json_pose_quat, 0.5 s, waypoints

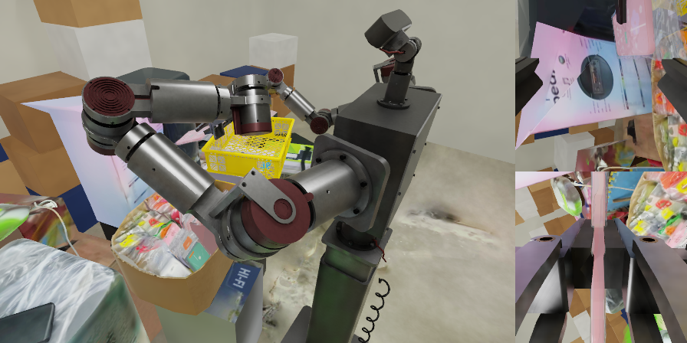R 535 56 235, 32 86 -39, -44 -23 -87, 6. L 442 144 339, 80 -30 -52, -56 -5 -83, 80. Camera -179 703 704, 48 -67 -56, -81 -58 0
{"right": {"position": [0.535, 0.056, 0.235], "rotation": [0.551, -0.783, 0.287, -0.005], "gripper": 0.006}, "left": {"position": [0.442, 0.144, 0.339], "rotation": [0.227, -0.579, 0.652, -0.433], "gripper": 0.080}}

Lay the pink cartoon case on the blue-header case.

{"right": {"position": [0.525, -0.127, 0.176], "rotation": [0.502, -0.861, 0.054, -0.055], "gripper": 0.000}, "left": {"rotation": [0.227, -0.578, 0.653, -0.433], "gripper": 0.082}}
